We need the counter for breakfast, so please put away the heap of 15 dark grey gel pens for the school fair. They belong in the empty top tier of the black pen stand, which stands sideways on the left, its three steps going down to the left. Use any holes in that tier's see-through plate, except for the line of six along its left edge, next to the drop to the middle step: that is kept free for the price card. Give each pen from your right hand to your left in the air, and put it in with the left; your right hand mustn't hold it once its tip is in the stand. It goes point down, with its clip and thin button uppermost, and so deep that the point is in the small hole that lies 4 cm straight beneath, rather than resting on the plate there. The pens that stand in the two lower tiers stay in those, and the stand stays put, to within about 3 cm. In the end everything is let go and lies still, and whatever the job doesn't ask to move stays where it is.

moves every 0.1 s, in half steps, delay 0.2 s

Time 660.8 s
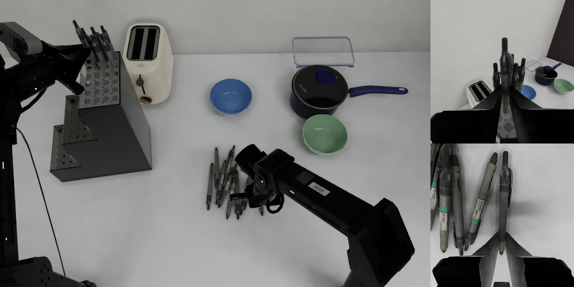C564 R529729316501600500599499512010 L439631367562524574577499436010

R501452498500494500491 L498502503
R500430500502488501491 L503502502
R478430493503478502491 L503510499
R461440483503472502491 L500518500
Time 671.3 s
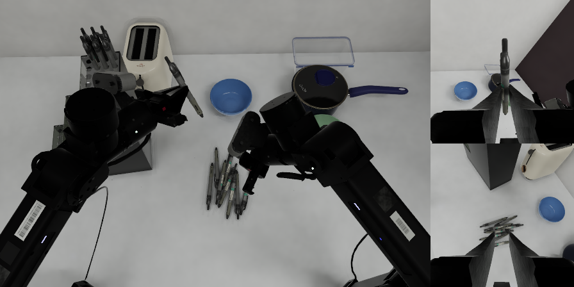C564 R512665325450580533542489590021 L488626342566522572571451449010

R519566511501472469500 L456478526511506519491
R521574512498468467500 L451484523511506519491
R523574513497466469500 L449490519511506519491
R522574510497466469500 L445498514511506519491
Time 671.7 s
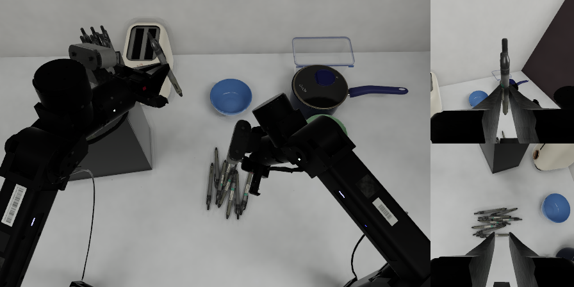C564 R515677327461588525522482596021 L478618348564522573576466444010

R522572507496464471500 L443504510513508521491
R520572506495464472500 L442512504513506521491
R520574506493464471500 L443516503512506518491
R520574506492464473500 L443518503512506518491
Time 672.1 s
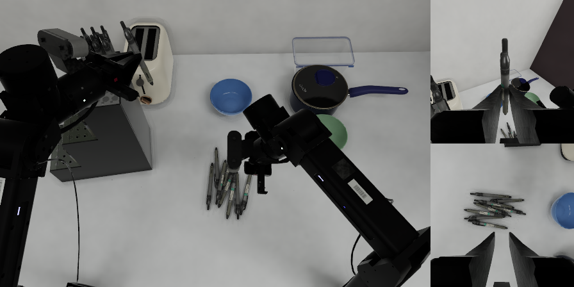C564 R518690330472595517497482598021 L465617351562524574578481441010

R519574503489464473500 L443518505512508518491
R518572502489464473500 L446520509512508518491
R517570499488464475500 L451522513510508517491
R512546496490476483500 L470518509505506511491
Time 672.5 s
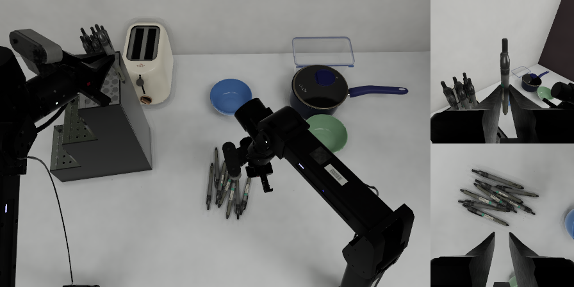C564 R520702332484598509477487596021 L455619352561524575579493439010

R512540493490478486500 L486516517502506504491
R509540494489478488500 L492516523
R507542493487480487500 L491516528
R507532493489484488500 L494512520
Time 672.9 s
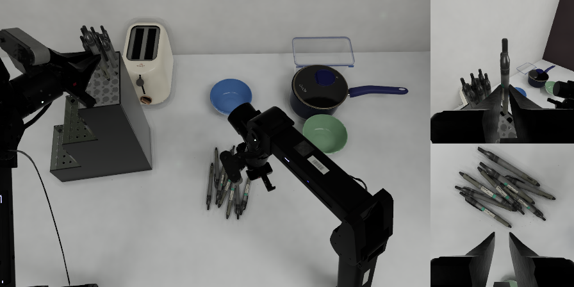C564 R522712333494600502459495591021 L449622356562524575577499436010

R506514492493472493500 L502506516
R505504489495462497500 L506506513
R505502489497458498500 L508510513
R505502489497460498500 L508510513
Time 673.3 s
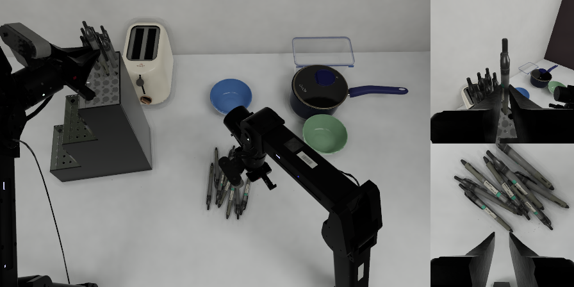C564 R522716334498600500445499583021 L448624360562524575577500437010

R504502491496462499500 L507510514
R504502491494462498500 L506510516
R504502491494468498500 L504508512
R504502491496434499500 L504506505
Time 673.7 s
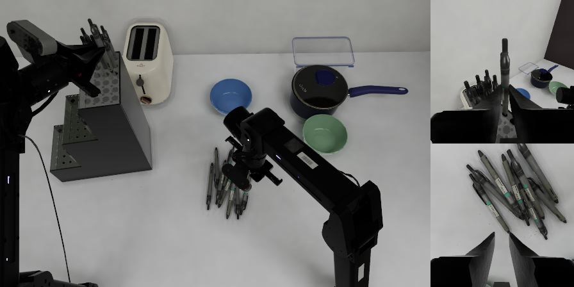C564 R522716334498600500429499570021 L449625362562524575577500436010

R505504489496398499500 L502504501
R505504489494422498500 L502504501
R505504489494464498500 L502504501
R506502487494490498500 L500506500
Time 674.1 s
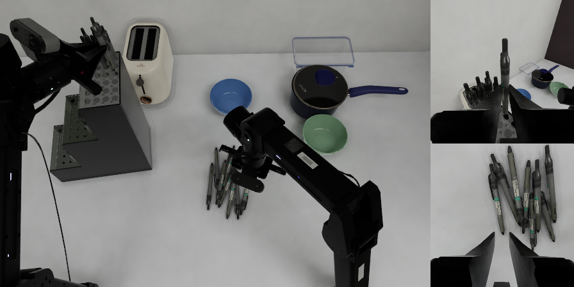C564 R521716334498600500404498529021 L449625363562524575577501436010

R505504489494498498500 L500504500
R505504489494500498500
R508504488494500498500
R505502489494500498500
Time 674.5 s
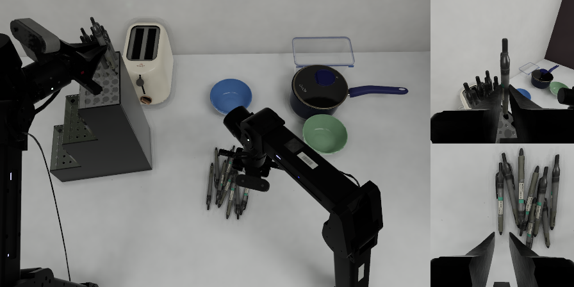C564 R521716334498600499403498525021 L449625364562524575577500436010

R504502493
R501500496
hold
hold
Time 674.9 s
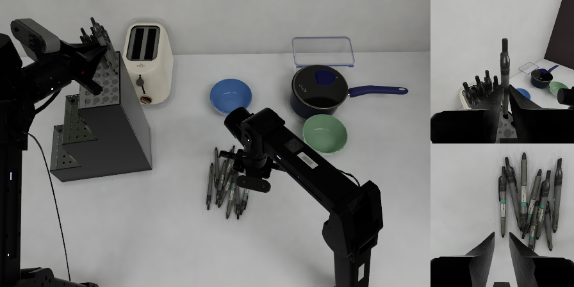C564 R522716333499600497403499525021 L449626364562525574577499436010

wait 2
R499528504504498498500 L498510499
R497556508508498498500 L497520498
R496560509508498498500 L498520499
R495548511507500500500 L500512500
R499534509 L500506500
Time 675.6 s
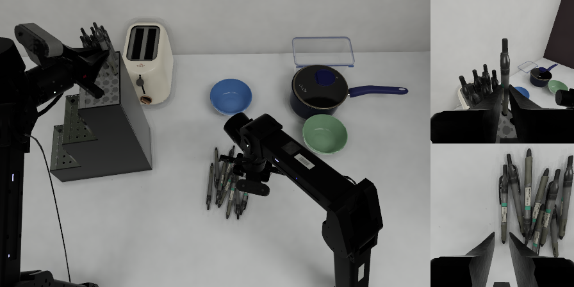C564 R522724332500600498403500525021 L450629363563526574576498436010

R500526507 L498504499
R501516506 L497504505
R502512504 L497506508
R502508504502500497478 L495506504
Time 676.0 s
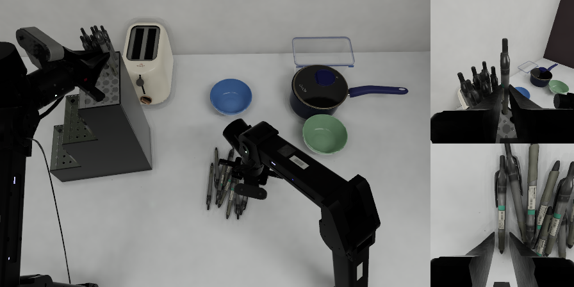C564 R522729333499600499403499525021 L450629363563524574576499435010

R502506504502500497478 L492506497
R502504504503500499491 L497506493
R502504504503500499491 L504502491
R501490503501500498491 L501500498
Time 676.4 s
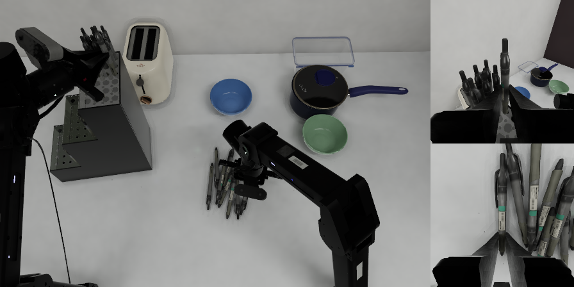C564 R522729333499600500403499525010 L449630363563525574576499435010

R502476504 L495500504
R499448504503508502491 L498502503
R499428502507516504491 L503504502
R497446501505514503491
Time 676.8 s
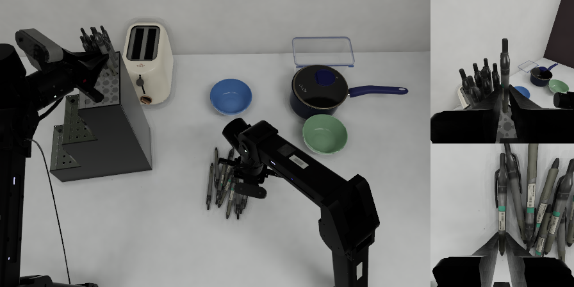C564 R521726334499600500403499526010 L449631363563525574576499436010

R484452506506518506491 L501508503
R469450513506526509491 L502516501
R468448515508526510491 L502516501
R466452515505528511491 L501516503
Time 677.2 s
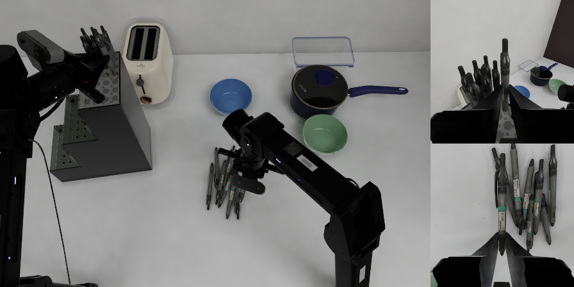C564 R519714336495600506407493537010 L449633363563525574576498436010

R461450519504530512491 L499518502
R463454516504528512491 L499518502
R461454515504528512491 L499514502
R463456516504528512491 L499510502
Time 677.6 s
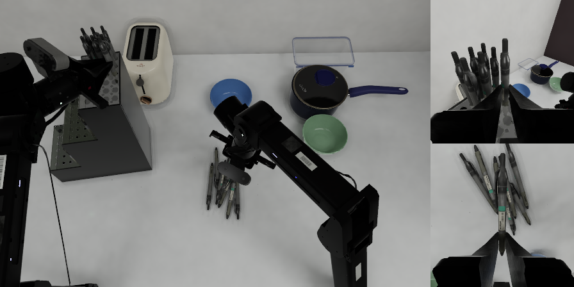C564 R512705340490599512415485551010 L449637363563525574576498436010

R464458514502526511491 L501508503
R477474509500516507491
R482480505500514507491
R481480507500514507491
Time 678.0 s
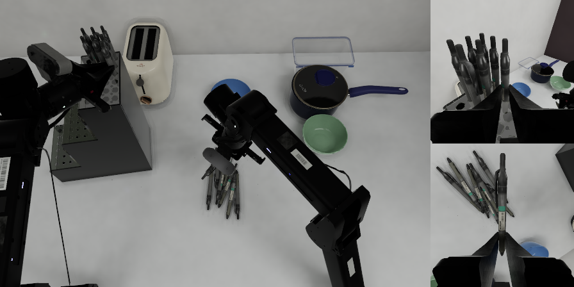C564 R506698343486598516424479561010 L449639363563525574576498436010

R477478509502514508491
R482484505501510506491
R485486504501508506491
R487486506501508506491
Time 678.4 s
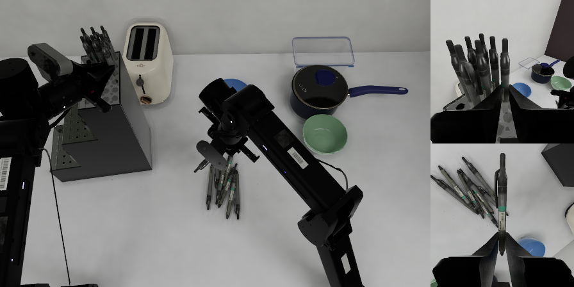C564 R503695345484597518429476566010 L449639363562525574577499436010

R488488504501508506491
R486488503499508504491
R485488504499508504491
R493494500
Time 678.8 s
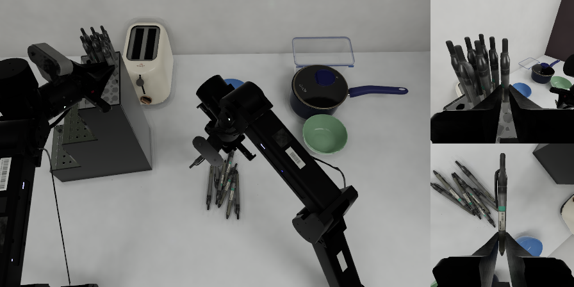C564 R501692346482596520433474570010 L449639363562525574577499436010

hold
R496498499
R494498501
R494498501
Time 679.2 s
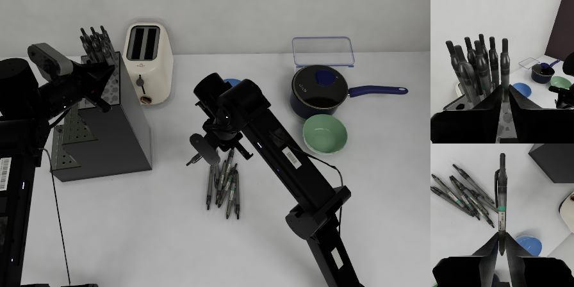C564 R500691346483597519435474571010 L449639363562525574577499436010

hold
hold
hold
hold
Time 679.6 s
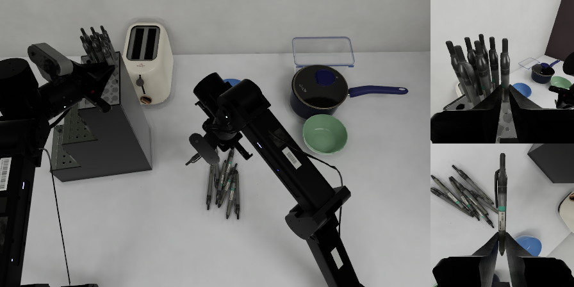C564 R500691346482596519435474571010 L449639363562525574577499436010

hold
R500484500502512508491 L500500500498498499514
R499470497502524516491 L498500499498498499509
R502458494500532522491 L501500498498500499505
R503456492499534523491
R507462490497536522491 L493498488
R506464487497536522491 L486494478
